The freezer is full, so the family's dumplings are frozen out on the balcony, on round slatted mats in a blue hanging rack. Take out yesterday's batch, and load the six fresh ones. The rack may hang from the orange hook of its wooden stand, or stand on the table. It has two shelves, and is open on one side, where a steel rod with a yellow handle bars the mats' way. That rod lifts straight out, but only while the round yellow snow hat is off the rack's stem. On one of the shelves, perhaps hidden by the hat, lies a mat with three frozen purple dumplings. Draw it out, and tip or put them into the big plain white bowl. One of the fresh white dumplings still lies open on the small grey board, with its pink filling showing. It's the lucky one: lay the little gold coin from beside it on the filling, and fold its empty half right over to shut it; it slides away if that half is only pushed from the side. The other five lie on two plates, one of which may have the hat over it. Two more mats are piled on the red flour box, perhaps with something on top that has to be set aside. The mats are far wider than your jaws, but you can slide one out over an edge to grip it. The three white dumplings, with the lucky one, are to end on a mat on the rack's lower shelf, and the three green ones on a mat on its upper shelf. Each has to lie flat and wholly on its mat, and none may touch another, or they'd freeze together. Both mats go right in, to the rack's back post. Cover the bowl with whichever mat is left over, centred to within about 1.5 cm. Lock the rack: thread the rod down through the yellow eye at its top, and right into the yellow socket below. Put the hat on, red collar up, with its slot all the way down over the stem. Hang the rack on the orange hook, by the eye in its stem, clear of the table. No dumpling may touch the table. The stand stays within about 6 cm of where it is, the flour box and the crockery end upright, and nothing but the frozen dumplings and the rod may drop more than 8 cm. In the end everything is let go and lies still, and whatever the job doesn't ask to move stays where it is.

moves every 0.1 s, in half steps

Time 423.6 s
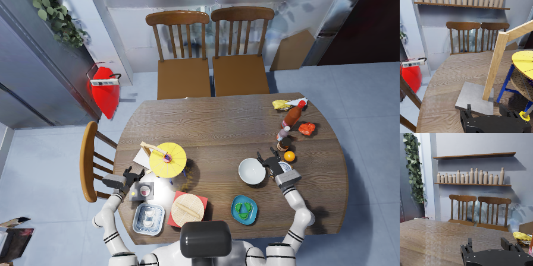C566 R571764345469525592595497532064e570758227 L412798334519559579598497479065e425759225

R477500499497496497468
R455500498492492494468
R436498496491488490479e526492496
R431498495490486489500e535490497
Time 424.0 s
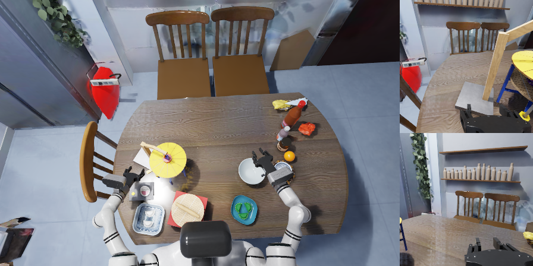C566 R560764344464531588592496539033e572758227 L412798334519559579598497479065e425759225

R437500493489488487500
R434498496489488487500
R429496496490486489500e529492531
R429498496488486489500e535490537
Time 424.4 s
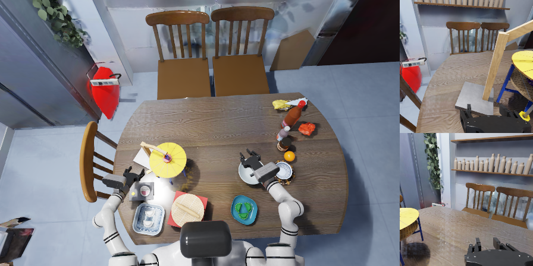C566 R545764343459542581588494547033e576757232 L412798334519559579598497479065e425759225

R464498499495490491500
R458496499495490491500
R442500496489490491500
R425494495490484489500e515488565
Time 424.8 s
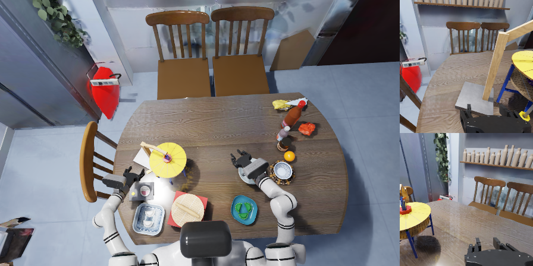C566 R534764342456549575584493554033e578756240 L412798334519559579598497479065e425759225

R456496500495490491500e519486540
R458496501497490490500
R444500497491490490500
R427496496489486491500
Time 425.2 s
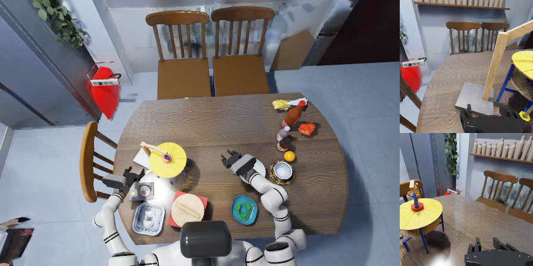C566 R523764341453557568579492561033e579753252 L412798334519559579598497479065e425759225

R456494500496490493500
R455496498496490493500
R442500496491490490500e487472569
R425494497490486489500e478464581
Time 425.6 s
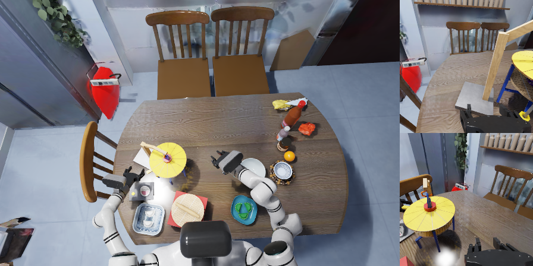C566 R511764340452563560574492567033e575749264 L412798334519559579598497479065e425759225

R458494501495490491500
R456494500494492494500
R440500496489490491500
R423494496491484490500
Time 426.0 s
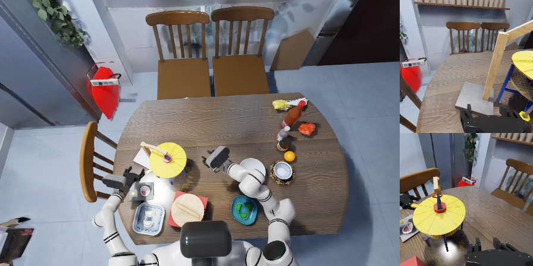C566 R500763340452570553568492573033e569743275 L412798334519559579598497479065e425759225

R452496495494490496500
R452496495494490494500
R439500494489488491500e462456546
R422494492489486491500e453448549
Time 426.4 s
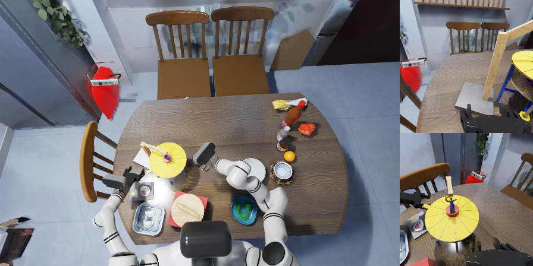C566 R488763339452576544562494578033e561736284 L412798334519559579598497479065e425759225

R455494498494492494500
R453494496494490496500
R440498496491488492500
R428494492491486492500
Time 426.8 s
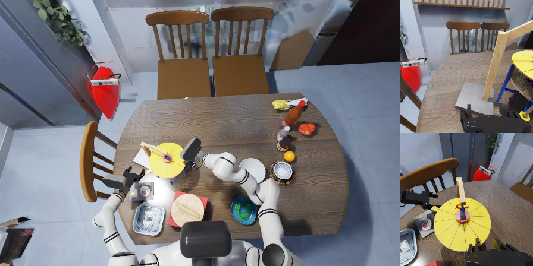C566 R477763339453581536556496583033e553729290 L412798334519559579598497479065e425759225

R449494493494490496500
R458494495494492496500
R461498498492494496500
R461494496495494497500
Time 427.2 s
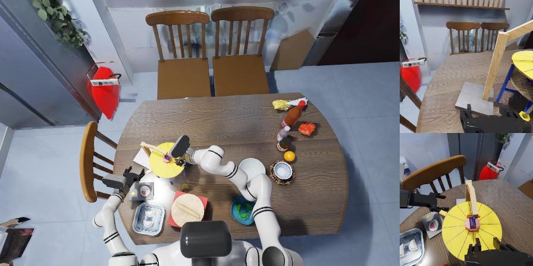C566 R469763338454584529551498586033e545722292 L412798334519559579598497479065e425759225

R469496495497494497500e480468509
R475498495497494497500e484470509
R484496501
R485496501497498499500
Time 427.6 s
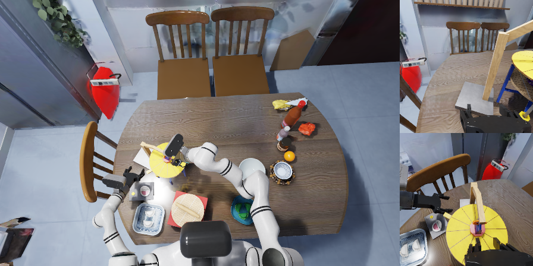C566 R465762338455585526549499587033e541717293 L412798334519559579598497479065e425759225

R485498499497496497500
R482498497
R482498497497496499500
R489500497
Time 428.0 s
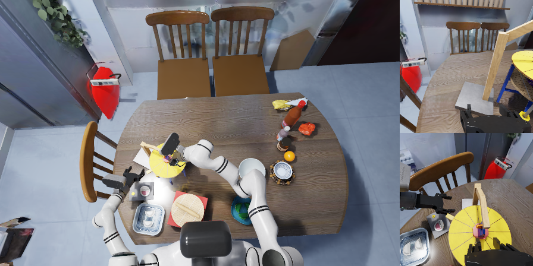C566 R462762337456587523547500588033e538714293 L412798334519559579598497479065e425759225

R496498499
hold
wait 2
R490514503
R482528508
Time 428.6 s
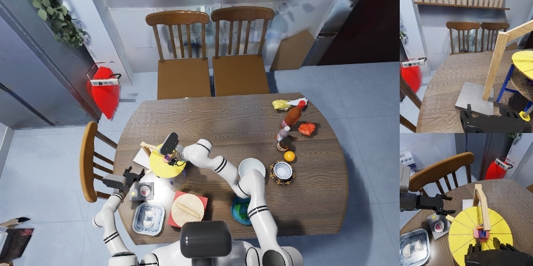C566 R460764338456587523547500588033e537714293 L412798334519559579598497479065e425759225

R487524504
R489518504
R487520506
R487522506
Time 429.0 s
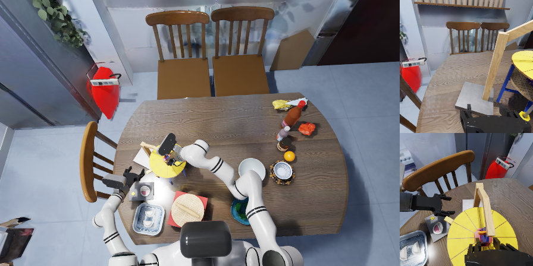C566 R458768339456587523547500588033e535714292 L412798334519559579598497479065e425759225

R491518505
R494510502
R496510501
R494512502e505494503
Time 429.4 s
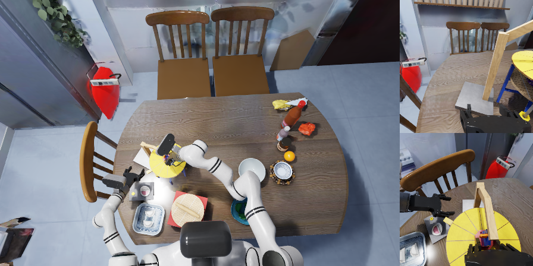C566 R456771340456587523546500589033e533715292 L412798334519559579598497479065e425759225

R494512502e506494504
R497500503501502502468
R501498502501502502468
R503500503502500499481
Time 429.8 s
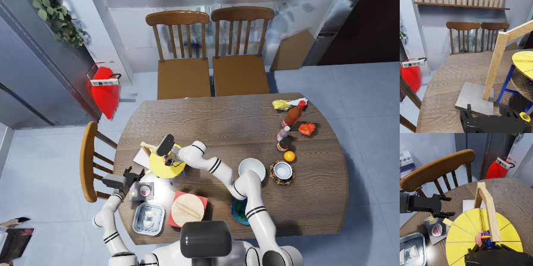C566 R456771340455586523547500588012e534714292 L412798334519559579598497479065e425759225

R503502503502500499489
R503502501500500500489
R503502501499500498489
R503496501
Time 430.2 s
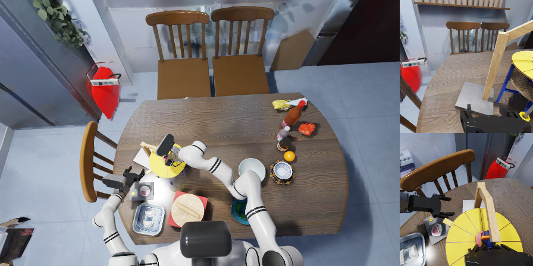C566 R456771340456586523547500589012e534714292 L412798334519559579598497479065e425759225

R503490501
R501490502
R499492503
R496494501
